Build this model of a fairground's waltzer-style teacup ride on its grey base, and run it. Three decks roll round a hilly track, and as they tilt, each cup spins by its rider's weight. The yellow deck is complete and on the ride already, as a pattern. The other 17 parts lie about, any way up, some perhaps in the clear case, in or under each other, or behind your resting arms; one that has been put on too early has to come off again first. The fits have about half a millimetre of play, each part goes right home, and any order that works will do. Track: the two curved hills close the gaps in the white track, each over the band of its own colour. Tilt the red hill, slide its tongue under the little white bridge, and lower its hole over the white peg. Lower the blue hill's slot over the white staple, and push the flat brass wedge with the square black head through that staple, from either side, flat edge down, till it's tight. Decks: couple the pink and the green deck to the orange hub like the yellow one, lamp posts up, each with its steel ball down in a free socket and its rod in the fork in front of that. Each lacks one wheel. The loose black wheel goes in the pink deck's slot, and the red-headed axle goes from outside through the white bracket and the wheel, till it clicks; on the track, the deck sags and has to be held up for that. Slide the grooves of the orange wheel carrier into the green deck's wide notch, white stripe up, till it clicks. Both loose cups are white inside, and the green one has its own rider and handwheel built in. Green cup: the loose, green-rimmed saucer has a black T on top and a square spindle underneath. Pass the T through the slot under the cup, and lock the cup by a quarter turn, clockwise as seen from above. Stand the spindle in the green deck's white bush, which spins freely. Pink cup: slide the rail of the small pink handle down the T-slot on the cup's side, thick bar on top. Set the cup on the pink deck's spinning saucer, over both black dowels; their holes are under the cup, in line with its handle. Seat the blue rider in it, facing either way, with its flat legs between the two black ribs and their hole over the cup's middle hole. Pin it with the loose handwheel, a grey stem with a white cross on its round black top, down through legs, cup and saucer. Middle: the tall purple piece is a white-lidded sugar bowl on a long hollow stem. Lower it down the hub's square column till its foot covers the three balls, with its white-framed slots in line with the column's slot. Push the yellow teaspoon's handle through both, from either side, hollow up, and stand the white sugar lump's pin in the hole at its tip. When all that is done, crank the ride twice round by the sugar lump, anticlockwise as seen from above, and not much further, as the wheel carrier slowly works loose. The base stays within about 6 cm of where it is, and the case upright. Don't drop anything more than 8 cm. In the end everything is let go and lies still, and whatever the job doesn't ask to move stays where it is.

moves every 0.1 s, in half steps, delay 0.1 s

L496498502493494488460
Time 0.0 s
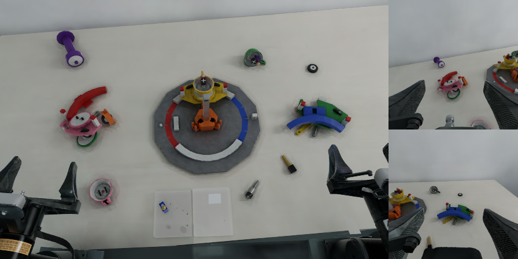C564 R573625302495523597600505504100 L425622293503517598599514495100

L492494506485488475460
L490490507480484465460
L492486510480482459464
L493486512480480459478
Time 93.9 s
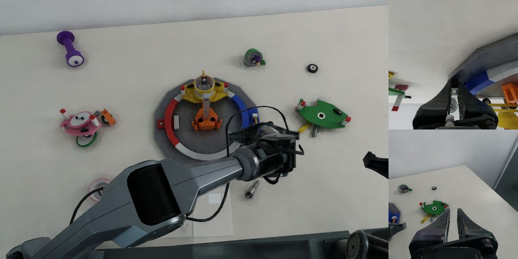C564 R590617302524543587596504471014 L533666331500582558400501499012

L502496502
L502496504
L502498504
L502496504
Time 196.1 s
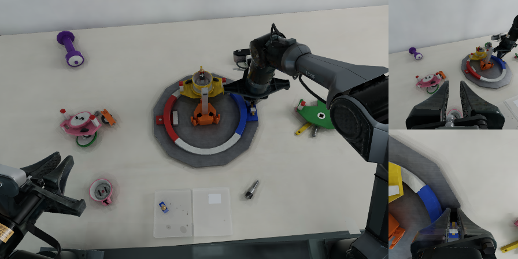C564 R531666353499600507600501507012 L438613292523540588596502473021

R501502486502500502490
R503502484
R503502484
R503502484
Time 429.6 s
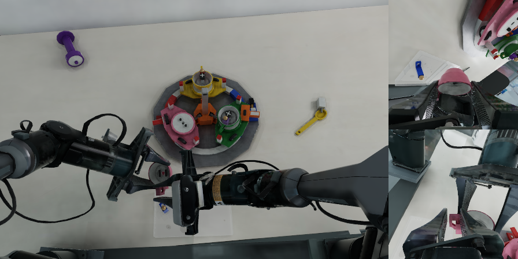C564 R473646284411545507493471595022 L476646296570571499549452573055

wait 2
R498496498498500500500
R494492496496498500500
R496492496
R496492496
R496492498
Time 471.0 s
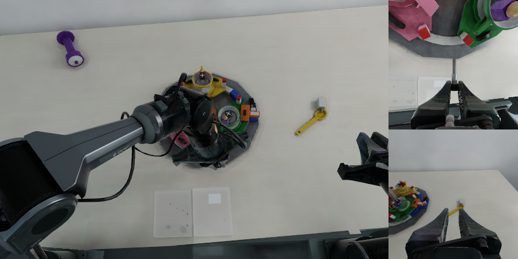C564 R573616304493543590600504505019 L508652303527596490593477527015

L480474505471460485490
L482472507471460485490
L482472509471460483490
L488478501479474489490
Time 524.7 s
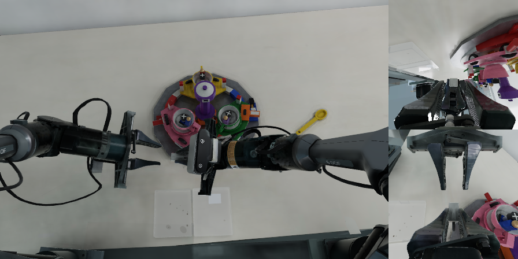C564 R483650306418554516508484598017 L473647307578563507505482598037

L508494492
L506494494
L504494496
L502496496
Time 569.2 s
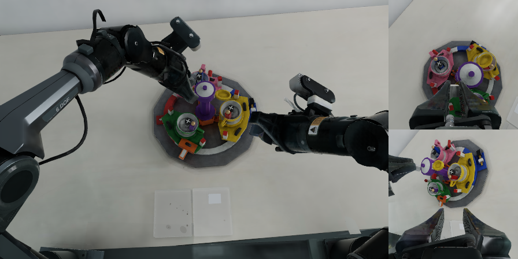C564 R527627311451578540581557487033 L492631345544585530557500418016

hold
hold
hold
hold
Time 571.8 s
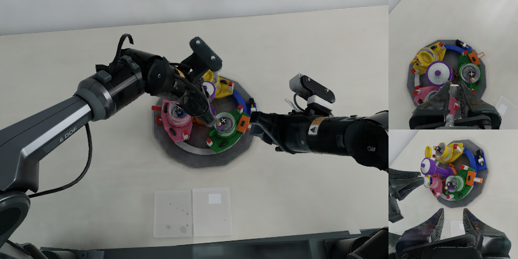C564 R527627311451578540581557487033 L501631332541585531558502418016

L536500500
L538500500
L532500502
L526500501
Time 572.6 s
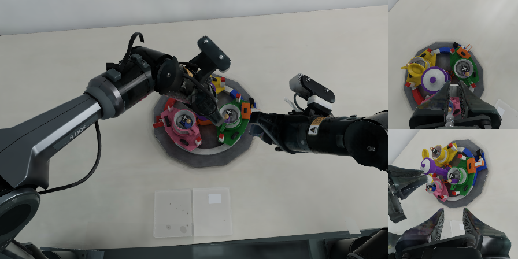C564 R527627311451578540581557487033 L504631332541586531558501418016

L516500499
L514502499
L510500498
L506500498
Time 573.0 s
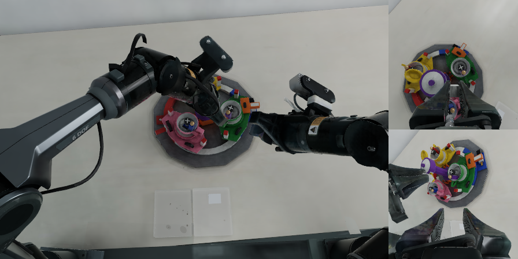C564 R527627311451578540581557487033 L505631332542585531557502418016

hold
hold
hold
hold
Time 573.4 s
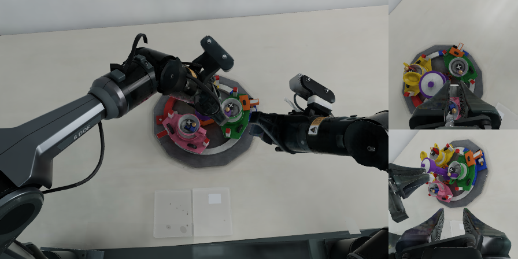C564 R527627311451578540581558487033 L506631333543585532558501418016

hold
hold
hold
hold
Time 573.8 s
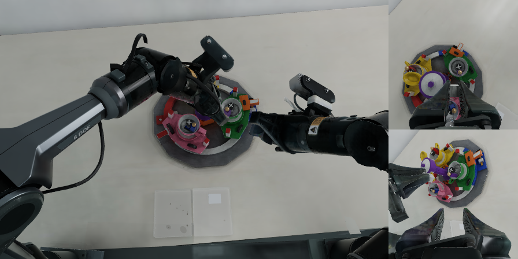C564 R527627311451578540581558487033 L506631333543585532558501418016

hold
L510500504
L521500511
L527498519
L529500521
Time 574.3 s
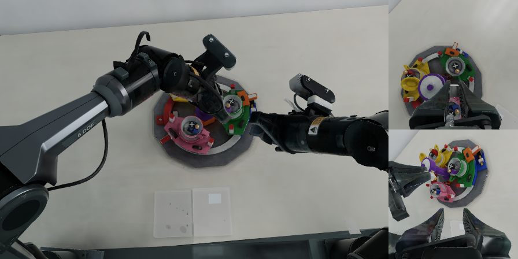C564 R527627311451578540581558487033 L508631334543585531558500419016

L523500527
L518498531
L514498533
L510498537
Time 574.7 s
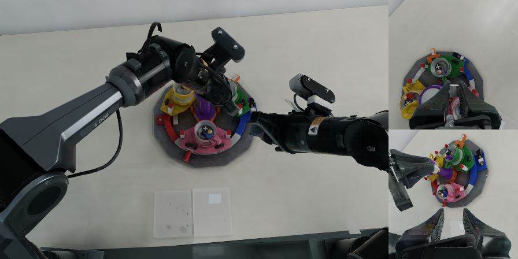C564 R527627311451578540581558487033 L511631338543585530558500418016

L506498538
L502498542
L496498544
L492498548
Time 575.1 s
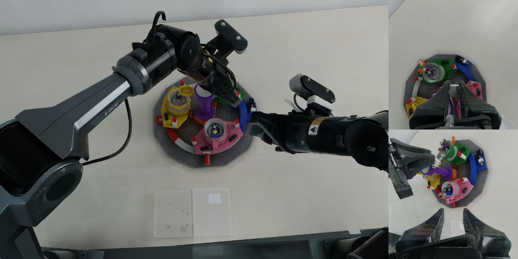C564 R527627311451578540581558487033 L512631342542586529558499418016

L484498549506502498490
L477498551508502498490
L471498551508500500490
L465498550508500500490
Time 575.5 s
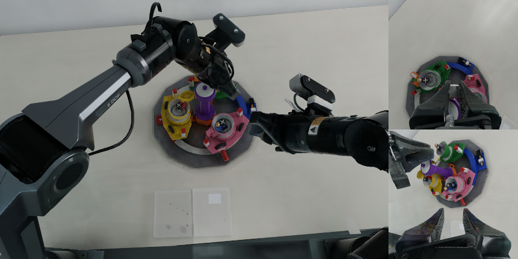C564 R527627311451578540581558487033 L512631346544586527557497418016

L458498548508498502490
L450498548510498502490
L442500545510498504490
L432500541510498504490
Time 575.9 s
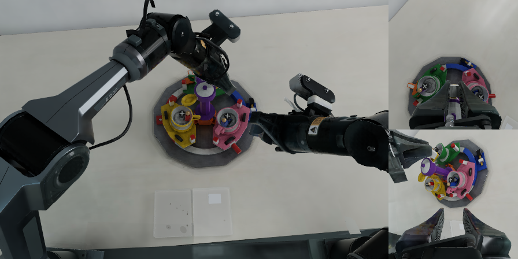C564 R527627311451578540581558487033 L511631348546585526556495417016

L436500537510496506490
L432500531508496506490
L431500525508496508490
L433500521506496508490
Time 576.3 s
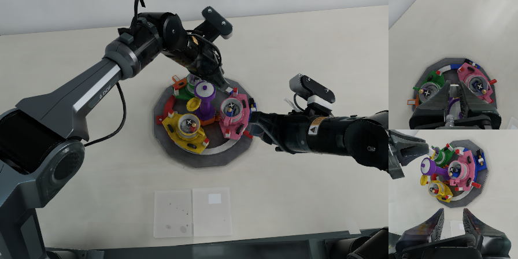C564 R527627311451578540581558487033 L508631351548583528556496417016

L441500515505498510490
L443500509503498510490
L446502503503500510490
L448502499502500508490
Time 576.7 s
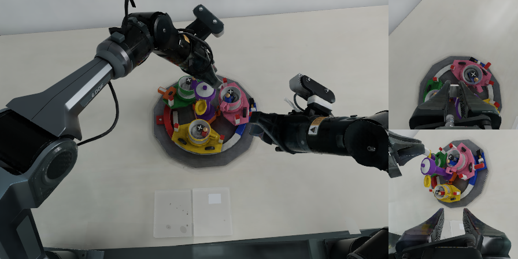C564 R527627311451578540581558487033 L504631353547583530558497418016

L446502497502500508490
L452502496500500508490
L460502496500502508490
L468502496500502508490
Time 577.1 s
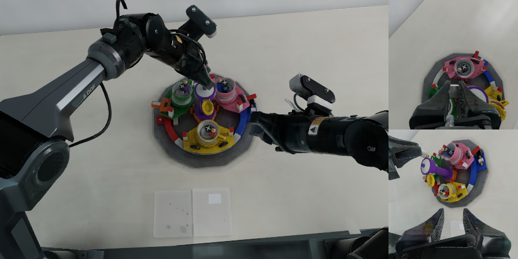C564 R527627311451578540581558487033 L500631353546583531558499419016

L472500499500502508490
L472500499500502508490
L472502499500502508490
L476500499500502506490
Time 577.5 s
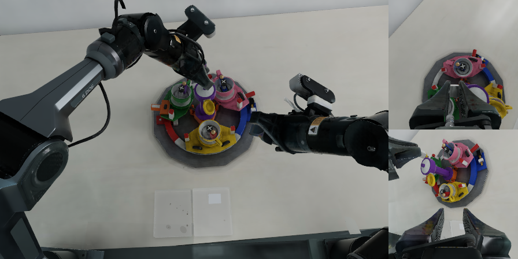C564 R527627311451578540581558487033 L499631352546583531558499419016

L482500499
L488500501
L496500504
L500498506
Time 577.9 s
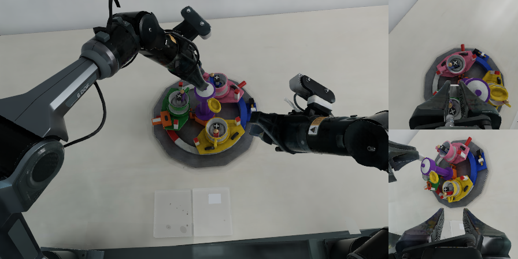C564 R527627311451578540581558487033 L497631351544585529557499418016

L500498506
L500500504
L500500506
L500500504
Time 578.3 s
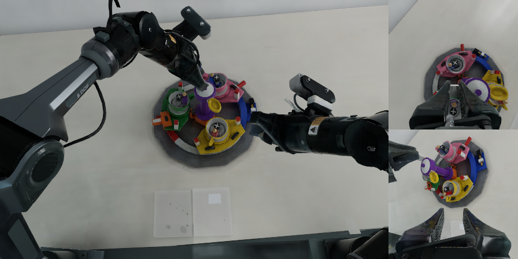C564 R527627311451578540581558487033 L497631351544585529557499418016

hold
hold
L490500496
L481500489
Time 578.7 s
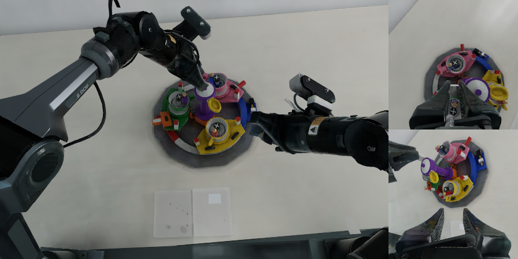C564 R527627311451578540581558487033 L496631351544585530557499418016

L477502479
L475502477
L479502471
L484502469
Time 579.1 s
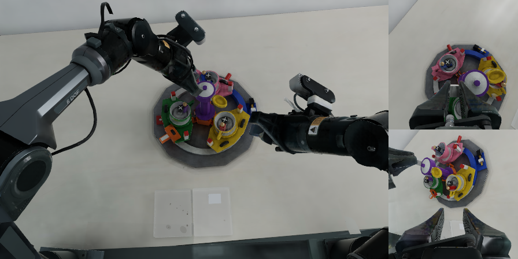C564 R527627311451578540581558487033 L493631348544585531557501418016

L490502467
L494502466
L500502464
L502502462
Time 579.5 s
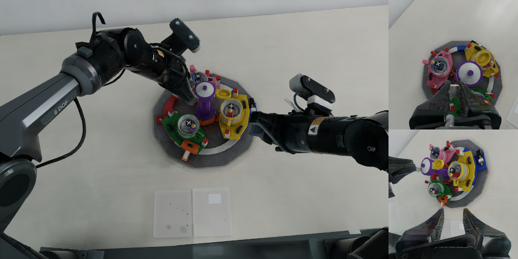C564 R527627311451578540581558487033 L491631343544584531557501418016

L508502460
L512502459
L518502459
L522502459
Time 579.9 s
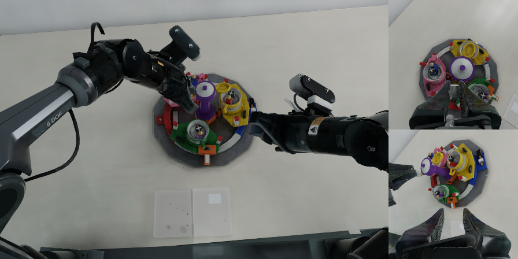C564 R527627311451578540581558487033 L492631339544584533557502418016

L528502459494500500490
L534502460494500500490
L540502464494500500490
L546502466492500498490
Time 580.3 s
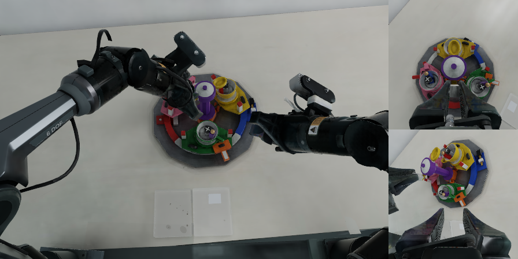C564 R527627311451578540581558487033 L494631336542584533557504418016

L552500471494500496490
L557500477494500496490
L549500482494500496490
L547500488494500496490
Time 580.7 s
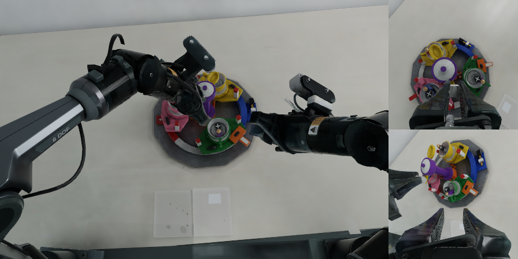C564 R527627311451578540581558487033 L498631333542585532557503418016

L544500492496500496490
L542500496
L536500498
L534500500
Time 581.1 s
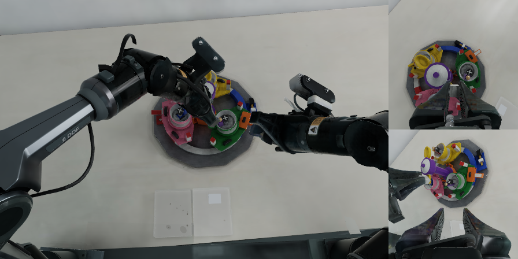C564 R527627311451578540581558487033 L502631332542585531557502418016

L534500502
L536500504
L536500506
L530500505
